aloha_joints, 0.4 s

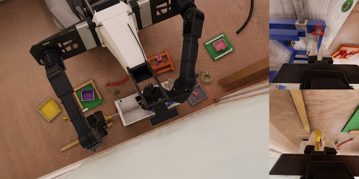R joints 6 118 -45 -48 10 96, 227 -262 50, 1 25 -97, -100 5 0, 18. L joints -41 135 -85 -9 50 61, 207 74 43, 2 25 -97, -100 4 -1, 8. Camera 328 -115 1494, -13 6 -99, 42 91 0
[-0.717, 2.351, -1.489, -0.150, 0.868, 1.063, 0.08, 0.096, 2.067, -0.781, -0.840, 0.181, 1.674, 0.18]

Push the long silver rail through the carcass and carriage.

[-0.719, 2.355, -1.487, -0.151, 0.868, 1.062, 0.00, 0.129, 2.070, -0.785, -0.845, 0.155, 1.691, 0.05]
